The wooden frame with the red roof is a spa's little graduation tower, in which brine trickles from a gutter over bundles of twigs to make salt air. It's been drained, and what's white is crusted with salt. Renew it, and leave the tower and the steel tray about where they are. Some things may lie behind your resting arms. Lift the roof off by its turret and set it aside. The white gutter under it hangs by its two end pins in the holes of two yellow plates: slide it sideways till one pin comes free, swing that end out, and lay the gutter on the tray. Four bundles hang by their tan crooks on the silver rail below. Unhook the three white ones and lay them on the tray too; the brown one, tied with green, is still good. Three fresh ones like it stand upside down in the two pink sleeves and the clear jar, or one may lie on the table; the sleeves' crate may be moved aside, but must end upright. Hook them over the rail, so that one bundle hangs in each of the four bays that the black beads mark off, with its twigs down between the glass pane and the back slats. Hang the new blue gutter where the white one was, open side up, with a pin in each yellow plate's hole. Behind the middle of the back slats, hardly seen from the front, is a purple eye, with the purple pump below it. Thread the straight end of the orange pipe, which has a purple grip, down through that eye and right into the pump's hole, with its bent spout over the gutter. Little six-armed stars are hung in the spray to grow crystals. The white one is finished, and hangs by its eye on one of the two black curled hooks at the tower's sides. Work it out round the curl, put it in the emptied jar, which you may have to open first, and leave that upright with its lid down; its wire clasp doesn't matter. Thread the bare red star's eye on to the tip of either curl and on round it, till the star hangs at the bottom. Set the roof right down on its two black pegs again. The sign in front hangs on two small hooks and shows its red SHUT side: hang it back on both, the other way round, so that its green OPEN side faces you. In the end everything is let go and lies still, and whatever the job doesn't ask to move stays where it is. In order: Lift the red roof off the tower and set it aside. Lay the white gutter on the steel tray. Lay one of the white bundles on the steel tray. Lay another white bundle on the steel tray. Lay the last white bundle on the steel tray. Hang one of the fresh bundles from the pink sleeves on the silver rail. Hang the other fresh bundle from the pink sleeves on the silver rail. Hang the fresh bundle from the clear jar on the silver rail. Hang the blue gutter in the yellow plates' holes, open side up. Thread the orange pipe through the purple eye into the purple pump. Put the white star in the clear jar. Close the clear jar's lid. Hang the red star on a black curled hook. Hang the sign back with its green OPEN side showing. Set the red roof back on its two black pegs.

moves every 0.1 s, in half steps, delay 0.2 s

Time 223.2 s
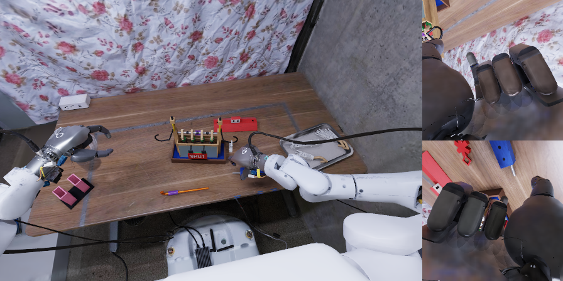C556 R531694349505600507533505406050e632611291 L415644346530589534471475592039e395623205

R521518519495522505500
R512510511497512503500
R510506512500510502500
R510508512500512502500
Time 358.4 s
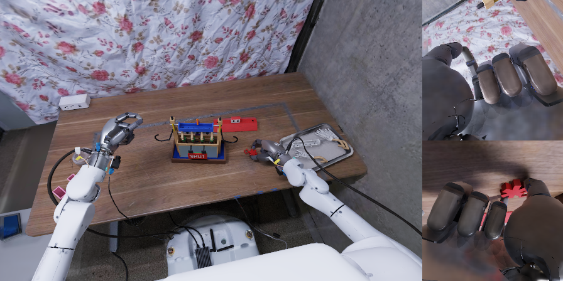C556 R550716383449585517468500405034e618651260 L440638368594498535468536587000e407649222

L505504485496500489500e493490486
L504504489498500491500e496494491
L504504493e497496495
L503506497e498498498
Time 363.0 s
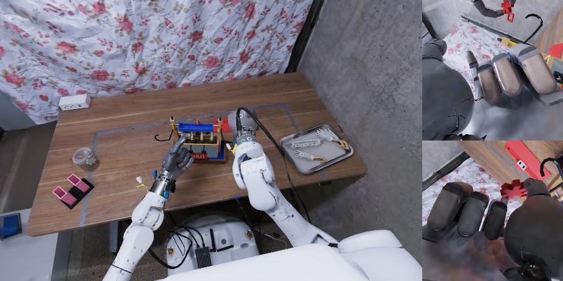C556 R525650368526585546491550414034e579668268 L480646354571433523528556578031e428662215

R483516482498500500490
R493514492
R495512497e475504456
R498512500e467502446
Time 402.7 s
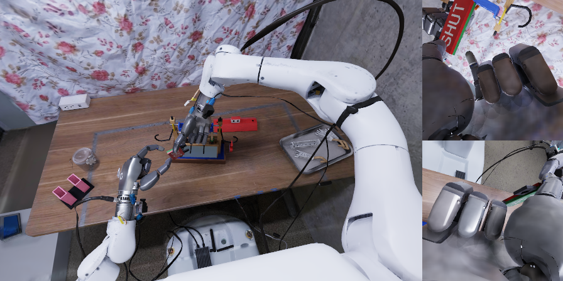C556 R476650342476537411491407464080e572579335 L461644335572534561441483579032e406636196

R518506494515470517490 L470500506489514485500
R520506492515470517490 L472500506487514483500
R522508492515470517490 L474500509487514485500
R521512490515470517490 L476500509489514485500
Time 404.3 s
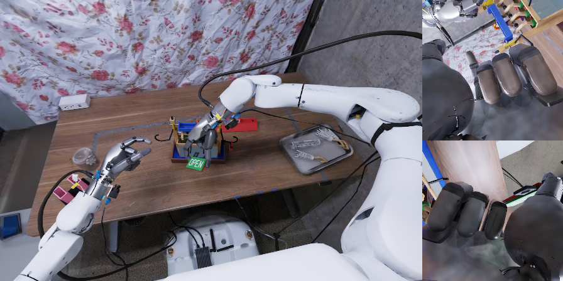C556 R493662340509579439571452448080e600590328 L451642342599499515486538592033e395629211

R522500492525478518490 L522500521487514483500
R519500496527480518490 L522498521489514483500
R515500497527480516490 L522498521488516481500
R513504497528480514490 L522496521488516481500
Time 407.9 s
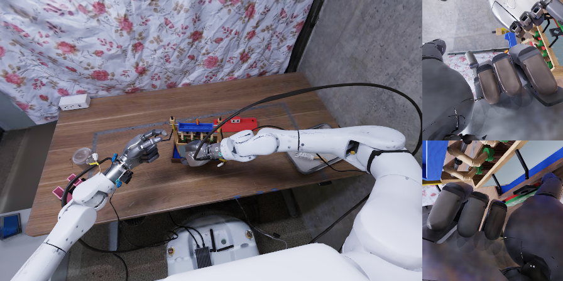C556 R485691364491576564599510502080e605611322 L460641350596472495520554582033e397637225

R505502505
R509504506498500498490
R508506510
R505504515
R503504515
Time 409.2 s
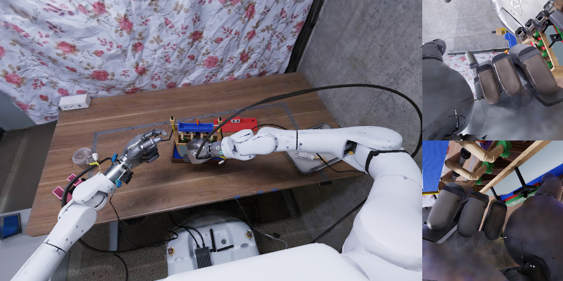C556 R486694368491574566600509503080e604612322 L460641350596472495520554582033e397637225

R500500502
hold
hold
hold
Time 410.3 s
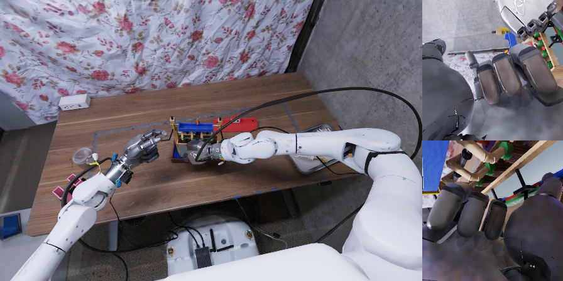C556 R486694370491569572600509503080e604613322 L460641350596472495520554582033e397637225

hold
R501502496500500500516
R501502496500500500516
R500502498500500500507
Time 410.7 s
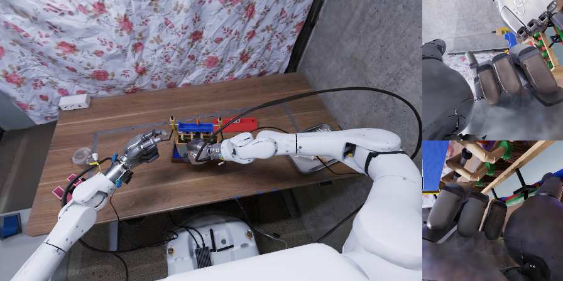C556 R486694370491569571600509504085e604613322 L460641350596472495520554582033e397637225

hold
hold
hold
R503478476
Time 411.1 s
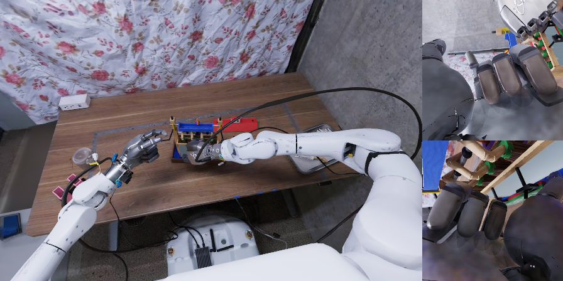C556 R486694370491569572600509504091e605613321 L460641350596472495520554582033e397637225

R506456452
R512428455491506504500
R520410476486514509500
R527398510485520511495
R531402519483522515495
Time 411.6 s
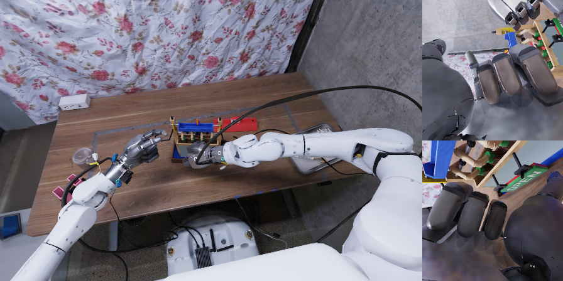C556 R489684361494575566599511497091e610609319 L460641350596472495520554582033e397637225

R534406532483524515495
R536412534481526514500
R538416543483526515495e529474478
R538420549483526515500e527478477
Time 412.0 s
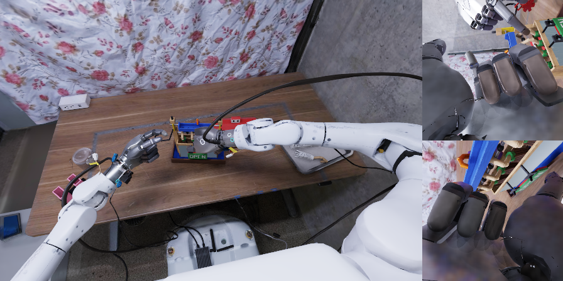C556 R495668364496585553596518477085e617601315 L460641350596472495520554582033e397637225

R544432554481528514494
R548442562481528514495
R546452569483526513493
R544462571485526513495
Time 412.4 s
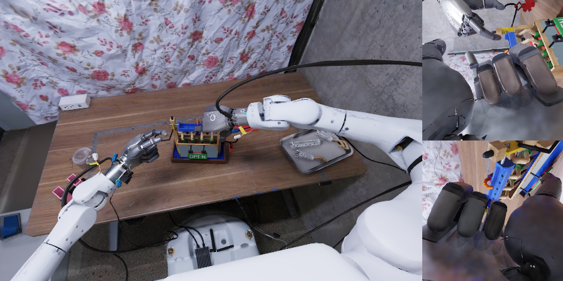C556 R503655372495592539587523457076e621597311 L460641350596472495520554582033e397637225

R530474551490518510500
R531486554490518510495
R534492561485520513495
R531494554488518508500
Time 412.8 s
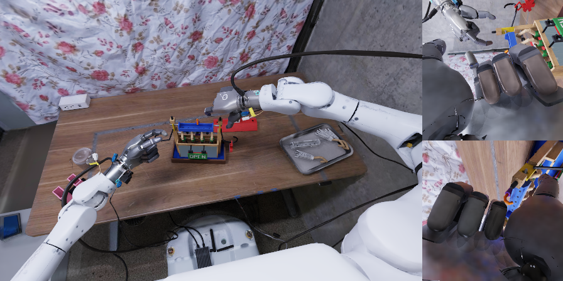C556 R510650382493595530578524442067e623595310 L460641350596472495520554582033e397637225

R529504553488518508495
R527510557485520513494
R529512553489518512500
R528524549488518510495
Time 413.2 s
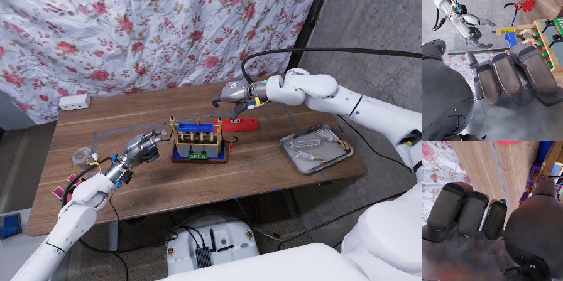C556 R516651394488597521567523429059e622595311 L460641350596472495520554582033e397637225

R525534553483520513495e485528511
R526532549488518510500e488528510
R525536544487516512496
R522540548485518513495
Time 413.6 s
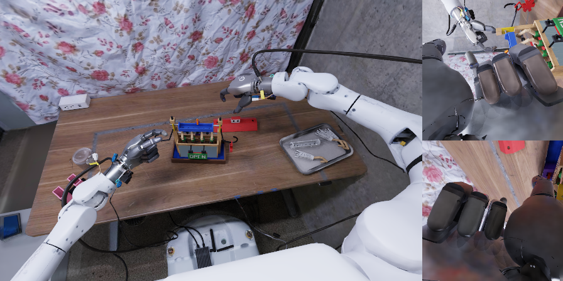C556 R522656404484598514556521420054e620599313 L460641350596472495520554582033e397637225

R525540546487518512500
R524546540487518512500
R524554540485520513500
R525554538487518512500
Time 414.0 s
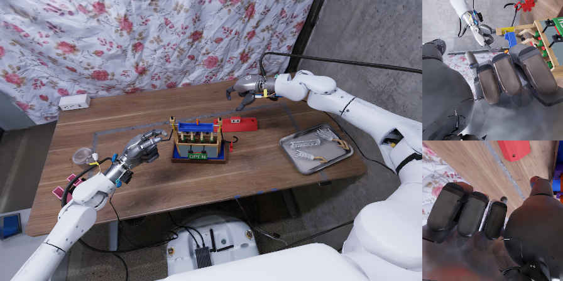C556 R526663412476597508544518412049e617603315 L460641350596472495520554582033e397637225

R523558534487518512500
R521560533487518514500
R520560529487516512500
R521564525487518514500
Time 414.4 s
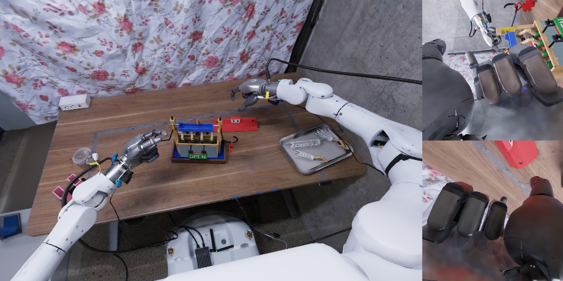C556 R530673420467594503530513405049e613608317 L460641350596472495520554582033e397637225

R520564523487518514500
R521564519487516512500
R512540511492508507500
R509532508495506505500
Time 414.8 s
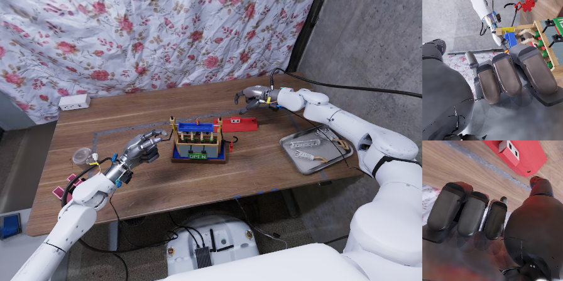C556 R534685425459591499517507402049e609614319 L460641350596472495520554582033e397637225

R507528508494508507500
R507530506494508507500
R507524506494506507500
R505516507497506505500
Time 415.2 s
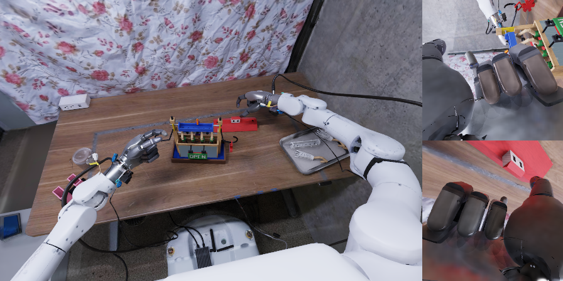C556 R536692426455589497512503401049e605617319 L460641350596472495520554582033e397637225

R505514507497506503500
R501512504497504503500
R503512505497504503500
R503512505497504503500e488518499
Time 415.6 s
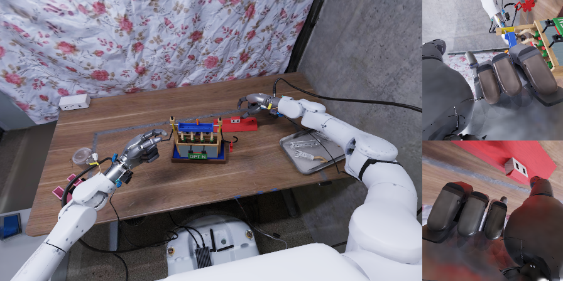C556 R537695427453588497509501400049e603620320 L460641350596472495520554582033e397637225

R502510502e490516498
hold
hold
R498496502
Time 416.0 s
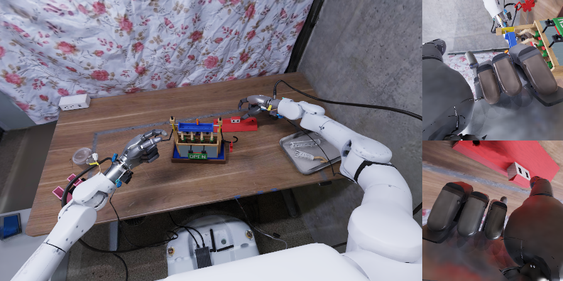C556 R538697427452587496507500400049e601622320 L460641350596472495520554582033e397637225

R498496502
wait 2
R485514501500500502500
R475528501
R474532498499500504500
R480530498
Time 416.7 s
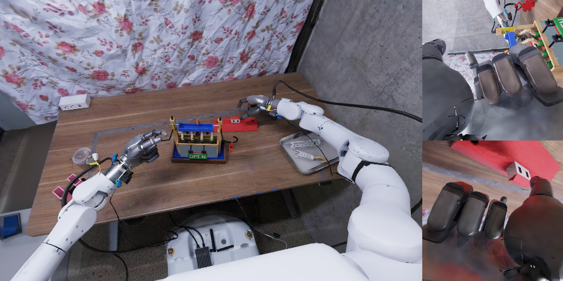C556 R535699428451587497507500400049e599623320 L460641350596472495520554582033e397637225

R492518500
R492514498
R492514498
R492518498
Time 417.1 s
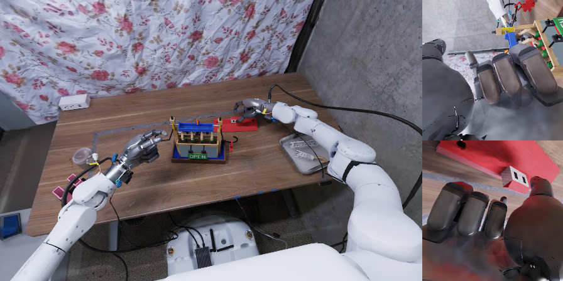C556 R533702428449586496507500400049e594626321 L460641350596472495520554582033e397637225

R492518498
R494516499
R492514498
R494514499
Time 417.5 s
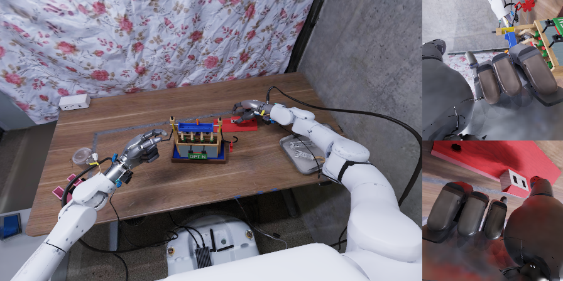C556 R531705428449586496507500400049e591627322 L460641350596472495520554582033e397637225

R497508497
R500504498
hold
hold
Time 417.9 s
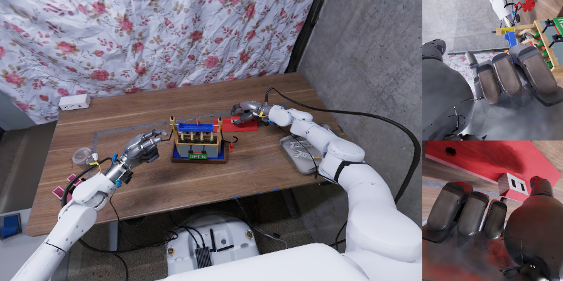C556 R530707428449586496507499400049e590627322 L460641350596472495520554582033e397637225

hold
R500502500502500500460
R500502500502500500460
R500502498500500500484
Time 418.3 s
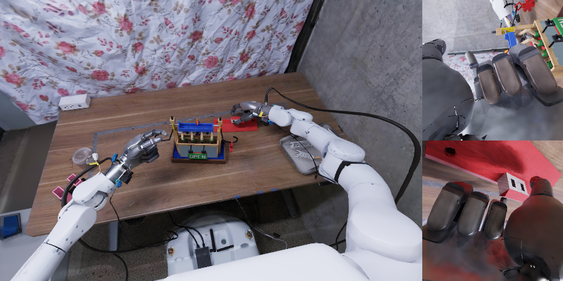C556 R530707428449586497507500400018e590627322 L460641350596472495520554582033e397637225

R502502498498500500487
R502502498498500500487
R502504498500500498487
hold
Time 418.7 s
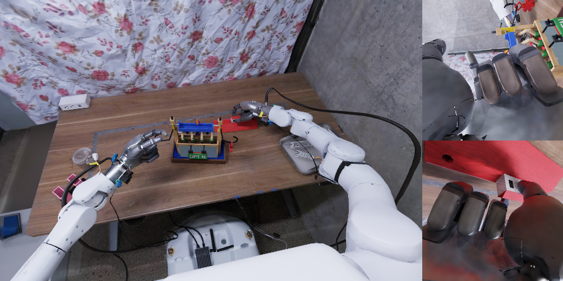C556 R530707428449586497507500400016e590627322 L460641350596472495520554582033e397637225

hold
R502504498
R502504498
hold
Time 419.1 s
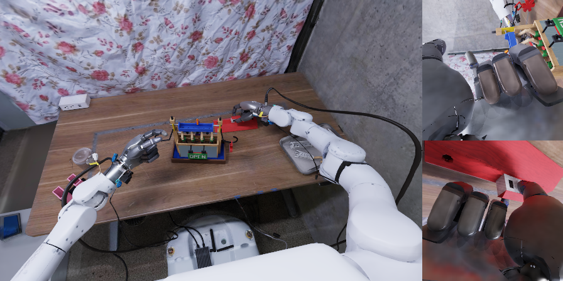C556 R530707428449586497507501400016e593627321 L460641350596472495520554582033e396636225

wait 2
R500472498 L484504501493498505500
R500444498 L469510501486494509500
R495420493496504507490 L467512501485492513500
R488412489495508513490 L472514496485494511500
R488428491497506512490 L480512496488496508500
R487436483493508513490 L480512496488496508500
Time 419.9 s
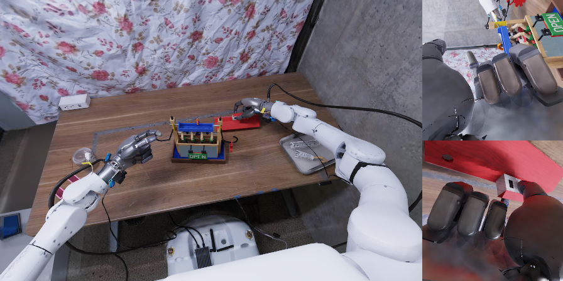C556 R531695426447585496503497400016e602623318 L454643351597478502512562577033e393629222

R486430479490512516490 L476512497488494508500e496482481
R486430481493510515490 L478510497490496508500e502494482
R484430480495510515490 L478508499490494508500
R482426480493512515490e534488475 L476508499488494508500
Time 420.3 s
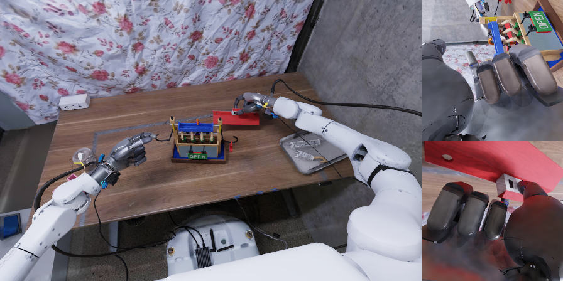C556 R529684422439579495496491401016e611619314 L449645351598483507506569572033e391624220

R482432480493510513490 L478508497488496508500
R478426481495508513490 L478510497488496508500e503502484
R480424479496508511490 L476510499488494508500e508508483
R481430484498508510490 L477504501490494506500
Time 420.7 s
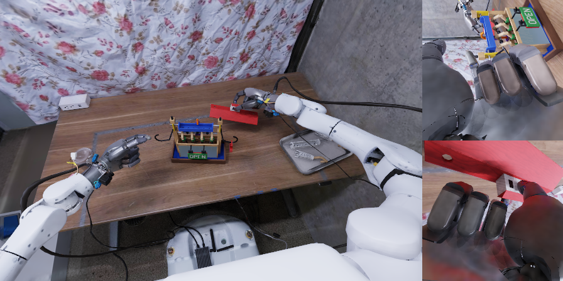C556 R526673418432573495489483402016e617616310 L445647351599490512500575567033e390621218

R477428483498506508490 L490500500495498503500
R474424480496506507490 Le505514495
R475426484498506508490 Le510520494
R472422486503504505490 L502496500
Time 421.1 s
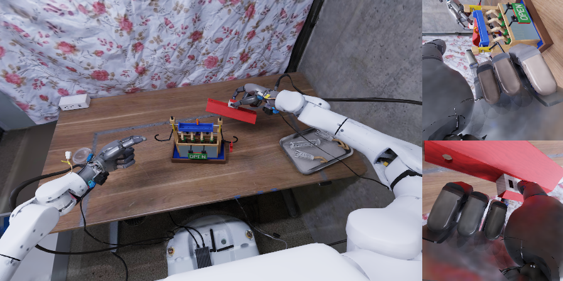C556 R522662413428569496484477404016e620613308 L441648351599493515496578563033e391622216

R469422481503504503490 L502492500
R469426481e500494500 L502496498
R467424483e497498505
R464426478502502500490
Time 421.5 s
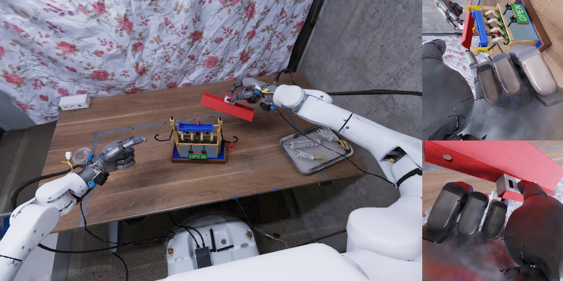C556 R518650410427568498481478404016e621609308 L441648351599493515496577563033e392624216

R462434475 Le507514495
R458428479509498498490 Le507514495
R456428478509498496490
R456432476509496496490 L500494502
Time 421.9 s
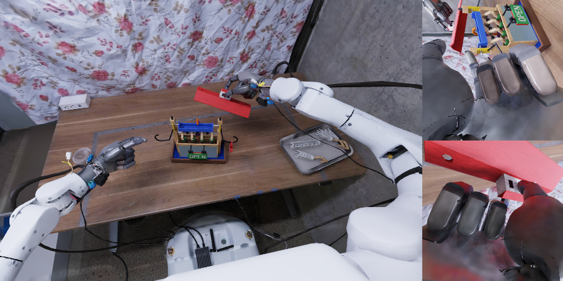C556 R512641405428570499479478405016e620608310 L442648351599493515496578563033e392625215

R452434475510494494490
R449436473510494492490
R449442471510494494490
R446454464512494492490
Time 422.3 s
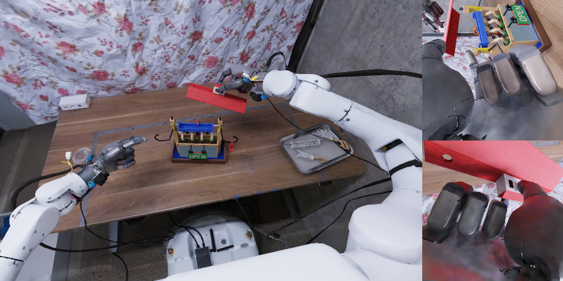C556 R504631400432574501480483403016e616606315 L442648351599493515496577563033e393626215

R441462461513492488490
R441468459513490488490
R446486458513490488490
R447506452513492486490
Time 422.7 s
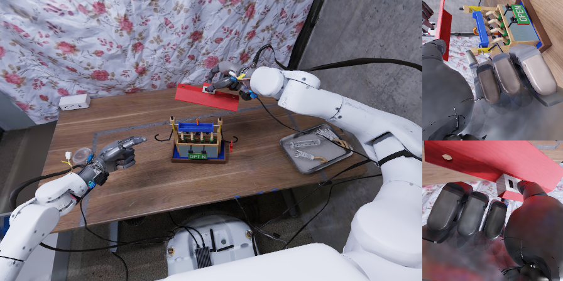C556 R494625394438579504483492402016e610604321 L442648351599493515496577563033e393626215

R453514453511492486490
R462526457511490488490
R474532468510492490490
R481532473506494491490
